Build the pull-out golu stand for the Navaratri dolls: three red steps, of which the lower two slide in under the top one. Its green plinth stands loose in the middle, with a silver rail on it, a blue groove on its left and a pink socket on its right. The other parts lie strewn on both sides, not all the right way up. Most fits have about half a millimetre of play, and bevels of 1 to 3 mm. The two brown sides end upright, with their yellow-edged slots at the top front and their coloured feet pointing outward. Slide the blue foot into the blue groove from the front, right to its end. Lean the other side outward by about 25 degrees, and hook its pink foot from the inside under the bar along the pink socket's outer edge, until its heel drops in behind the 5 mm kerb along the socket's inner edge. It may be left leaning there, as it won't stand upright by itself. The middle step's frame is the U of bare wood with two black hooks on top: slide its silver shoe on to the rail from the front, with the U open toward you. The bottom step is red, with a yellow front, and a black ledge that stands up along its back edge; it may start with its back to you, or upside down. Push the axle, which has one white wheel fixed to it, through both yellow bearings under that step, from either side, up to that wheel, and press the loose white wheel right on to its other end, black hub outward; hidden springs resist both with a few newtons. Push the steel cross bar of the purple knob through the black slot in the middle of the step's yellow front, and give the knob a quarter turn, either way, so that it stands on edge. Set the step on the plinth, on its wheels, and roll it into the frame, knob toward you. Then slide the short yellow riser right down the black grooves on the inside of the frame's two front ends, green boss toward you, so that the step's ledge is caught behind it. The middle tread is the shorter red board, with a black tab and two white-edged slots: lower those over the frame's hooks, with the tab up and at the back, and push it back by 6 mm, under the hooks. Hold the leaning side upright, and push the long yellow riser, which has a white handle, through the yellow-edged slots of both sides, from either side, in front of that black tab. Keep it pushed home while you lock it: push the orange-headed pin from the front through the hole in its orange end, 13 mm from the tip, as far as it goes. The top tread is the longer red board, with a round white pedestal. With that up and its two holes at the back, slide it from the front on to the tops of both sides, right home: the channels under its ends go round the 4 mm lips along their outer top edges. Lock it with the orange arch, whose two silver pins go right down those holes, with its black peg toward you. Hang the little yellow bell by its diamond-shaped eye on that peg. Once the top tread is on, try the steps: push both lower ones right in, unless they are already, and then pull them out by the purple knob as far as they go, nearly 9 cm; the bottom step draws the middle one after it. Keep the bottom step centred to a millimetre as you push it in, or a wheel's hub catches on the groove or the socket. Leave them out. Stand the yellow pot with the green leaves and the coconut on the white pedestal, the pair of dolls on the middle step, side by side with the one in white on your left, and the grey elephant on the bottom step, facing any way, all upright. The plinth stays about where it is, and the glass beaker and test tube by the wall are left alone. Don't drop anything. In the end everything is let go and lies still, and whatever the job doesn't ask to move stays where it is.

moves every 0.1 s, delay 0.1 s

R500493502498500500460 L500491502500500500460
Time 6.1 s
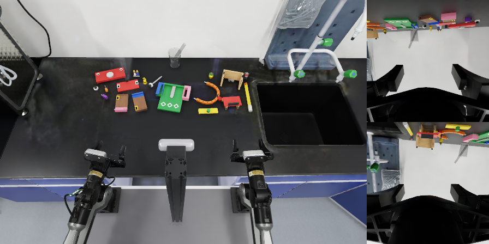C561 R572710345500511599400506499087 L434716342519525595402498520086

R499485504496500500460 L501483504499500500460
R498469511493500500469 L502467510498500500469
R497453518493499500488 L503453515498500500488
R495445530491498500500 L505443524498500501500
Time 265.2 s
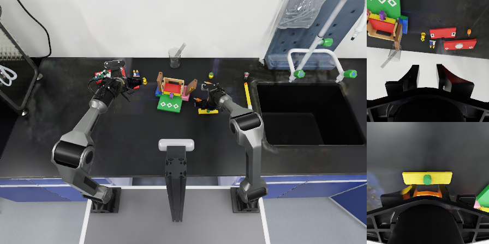C561 R541753411499594535400499498040 L445695407502574567401508494029

R502516503
R502514503499502500500
R502510502
R502507501
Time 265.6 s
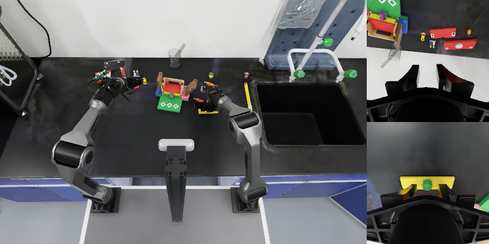C561 R541757411499594534400500498040 L445695407502574567401508493029

R501504502
R500503502
R500503502500500500460
R500503501500500500460
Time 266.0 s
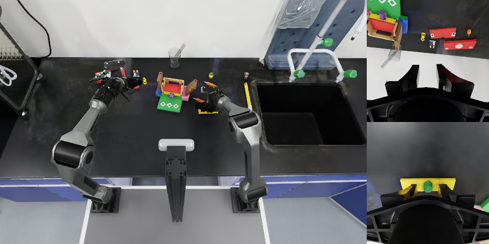C561 R541758411500594534400500499024 L445695407502574567401508493029

R500502502501500500476
R500501501501500500485
R500501501500500500485
R500501499500500500485
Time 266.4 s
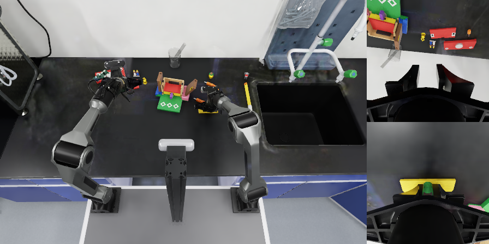C561 R541758412499594535400500499016 L445695407502574567401508493029

R500491500
R500481501500501501490
R500478499
R500476499500500500490
R500481500
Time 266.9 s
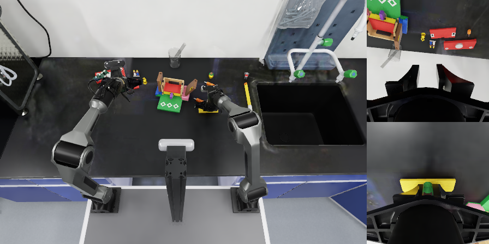C561 R541755411500594534400500500016 L445695407502574567401508493029

R500487500
R500490500
R500491500
R499491500
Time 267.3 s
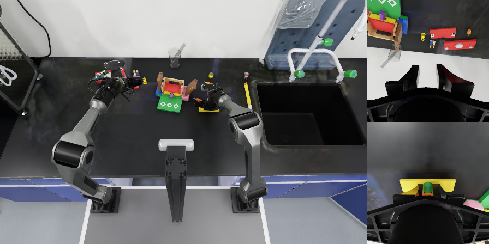C561 R541753411500594534400500499016 L445695407502574567401508493029

R499491500
R499493501
R499496501
R500498500
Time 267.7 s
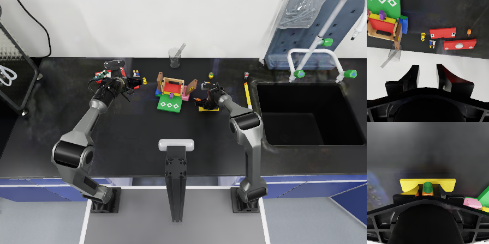C561 R541751412500594534400500499016 L445695407502574567401508493029

hold
hold
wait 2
R499499500500497498490
R497497500501494496490
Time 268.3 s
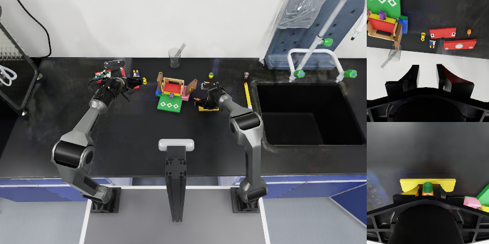C561 R541751411500594534400500499016 L445695407502574567401508493029

R495493501502489493490
R493490502503485490490
R492487503503481488490
R493486503503479486490
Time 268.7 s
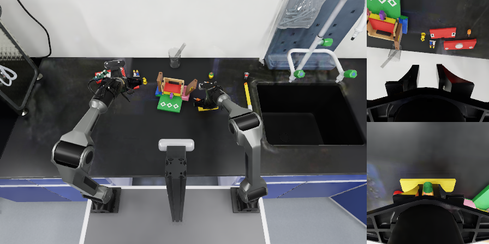C561 R540749412502593536401508485016 L445695407502574567401508493029

R493485503503479485490
R493485503504479485490
R494485504504479485490
R494484504504479484490
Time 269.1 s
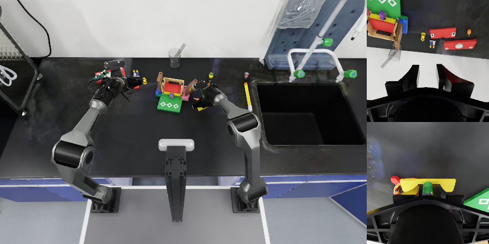C561 R538745413506592540410522463016 L445695407502574567401508493029

R494484504504480484490
R494484504504480483490
R494483505504480483490
R495483505504480483490
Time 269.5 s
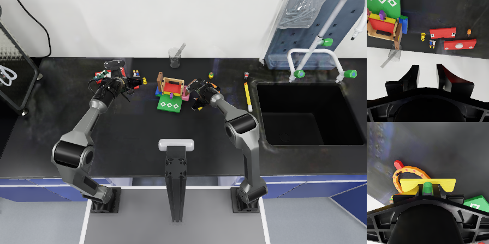C561 R536740414511589544425536446016 L445695407502574567401508493029

R495483505503481482490
R495483506503481482490
R495486506503481481490
R495489506503481481490
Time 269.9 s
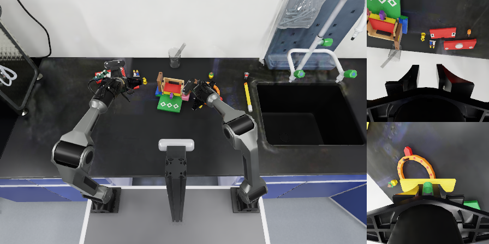C561 R534735416515586550445549432016 L445695407502574567401508493029

R495489506503481480490
R495489507503481480490
R494488508503482479490
R494488508503482479490
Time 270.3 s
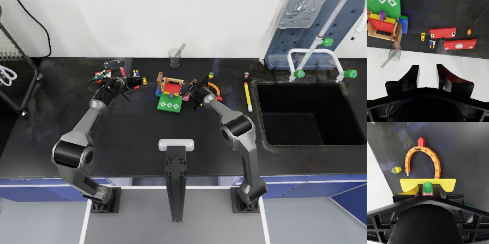C561 R531731418518581556470558425016 L445695407502574567401508493029

R494488508503483478490
R494488508504483478490
R494488508504483478490
R494487509504483478490
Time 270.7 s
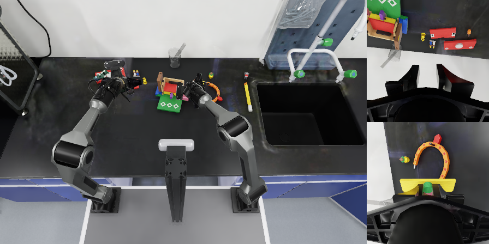C561 R528727420521576562497564423016 L445695407502574567401508493029

R493487509504484477490
R493487510504484476490
R492487510504485476490
R492487510505485476490
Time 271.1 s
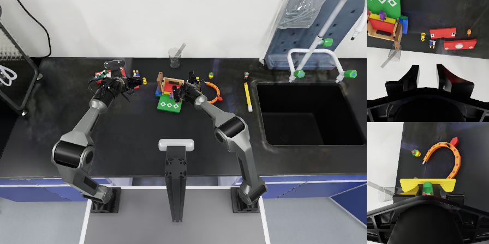C561 R525723423523570568524564426016 L445695407502574567401508493029

R491486509505485476490
R490486509505485475490
R489486510505486475490
R488486510506486475490
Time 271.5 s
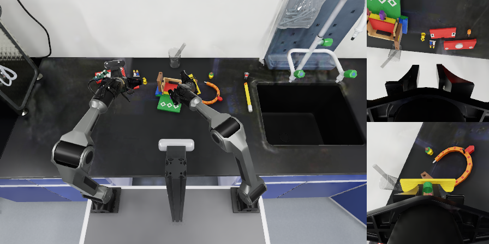C561 R520720426524563574549558435016 L445695407502574567401508493029

R488487509506487474490
R487487509507487474490
R486488509507487474490
R485488510507488474490
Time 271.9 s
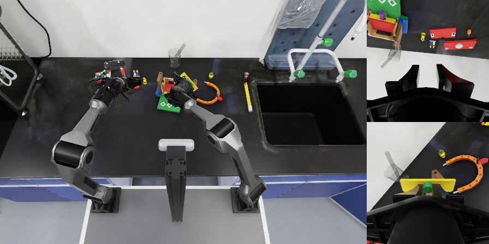C561 R514719428524555580570548447016 L445695407502574567401508493029

R483489510507488474490
R481490509508487474490
R478493509508487474490
R475495509508486474490
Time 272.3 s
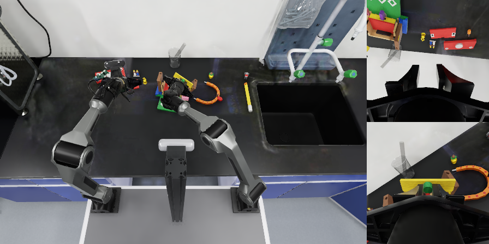C561 R506720431522547585586532460016 L445695407502574567401508493029

R473500509508486474490
R472503508508487475490
R482498506508491482490
R487498506507494485490
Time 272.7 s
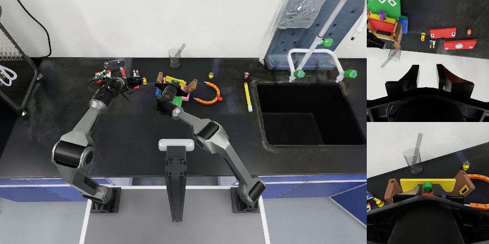C561 R497726433517542589596514475016 L445695407502574567401508493029

R492497507507496487490
R495494506507497488490
R497495504507498490490
R498494503507498492490
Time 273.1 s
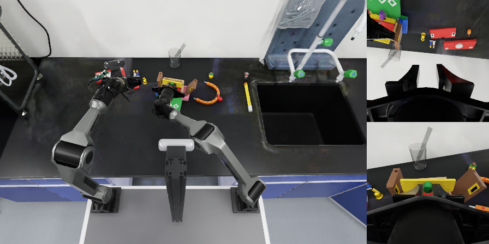C561 R494730434516540590598507479016 L445695407502574567401508493029

R498492503507499494490
R499491503506499495490
R500491502506500495490
R501490502506500495490
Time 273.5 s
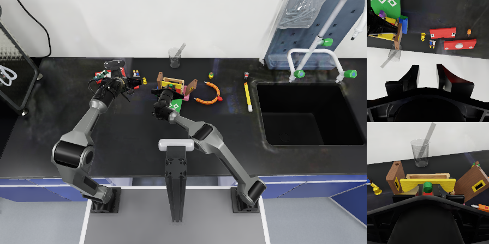C561 R493734435515540591598505482016 L445695407502574567401508493029

R502490502507501495490
R503491502507501496490
R503490502506501495490
R503489502505501495490
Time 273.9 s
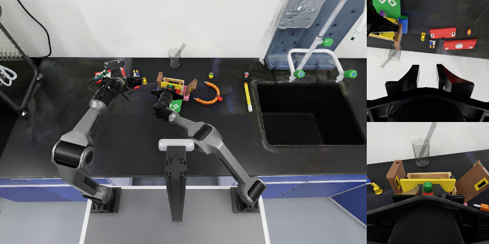C561 R493735435514538591598506482016 L445695407502574567401508493029

R503489501505501494490
R504488501505501494490
R504488501505501494490
R504488501505501494490
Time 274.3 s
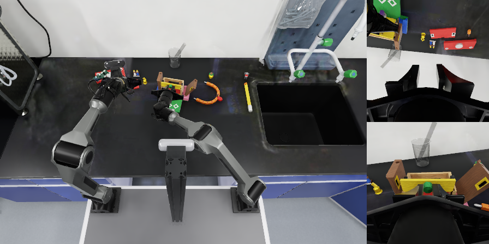C561 R493735435514538591598506482016 L445695407502574567401508493029

R504488500505501495490
R503489500504501497490
R503492500503501499490
R503495500
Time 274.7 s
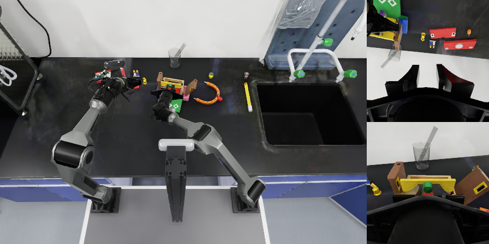C561 R493734435516534593599502483016 L445695407502574567401508493029

R503497500
R502497500
R501497500
R501498500
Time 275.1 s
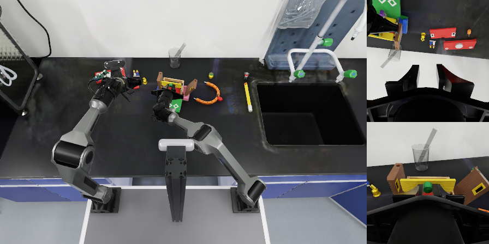C561 R493733435516533593598502482016 L445695407502574567401508493029

hold
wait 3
R502503499500501499490
R504504498501503499490
R503506498
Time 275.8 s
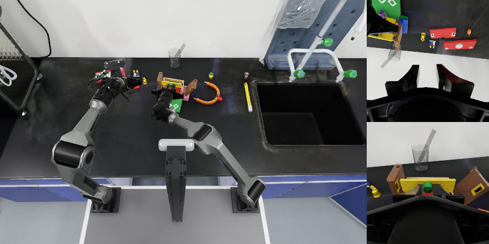C561 R494732435517533593598502481016 L445695407502574567401508493029

R501508499
R498512499
R497514499
R496513499499498500490
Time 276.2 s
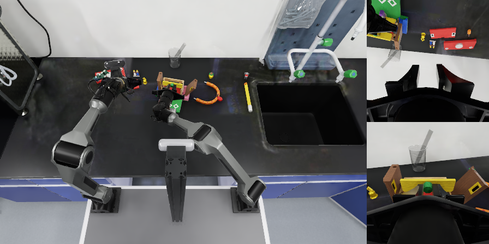C561 R495734435519532593598502479016 L445695407502574567401508493029

R495512500
R495510500
R495509500
R495509500
